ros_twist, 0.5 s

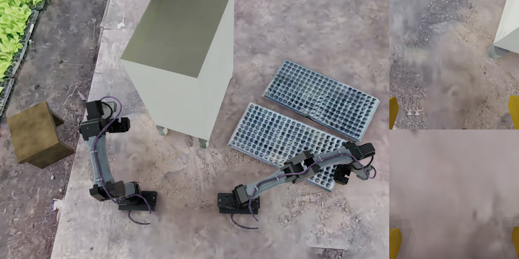R 153 -752 25, -12 -22 -97, -90 44 1, 93. L 273 300 314, 47 2 -88, 3 -100 0, 93. Camera -247 -204 1463, 39 12 -91, 5 -99 -11

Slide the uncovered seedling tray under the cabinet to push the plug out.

right_twist: {linear: {x: 0.056, y: 0.115, z: 0.002}, angular: {x: 0.33, y: -0.18, z: -0.07}}
right_gripper: {position: 0.093}
left_twist: {linear: {x: 0.000, y: 0.000, z: 0.000}, angular: {x: 0.00, y: 0.00, z: 0.00}}
left_gripper: {position: 0.093}
